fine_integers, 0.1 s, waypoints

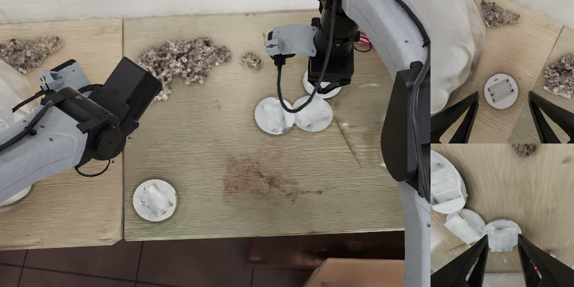R 437 -207 24, -7 -2 -100, 99 -9 -7, 50. L 333 178 53, 44 32 -84, 57 -82 -2, 81. Camera -1 -12 839, 36 -1 -93, 0 -100 1
43671,-20674,2386,-22985,-20939,1008,5042,33263,17753,5287,-27191,-8368,-8026,8125

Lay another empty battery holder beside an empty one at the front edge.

43671,-20674,1386,-23005,-20911,966,2376,33296,17841,5320,-27167,-8434,-8114,8176
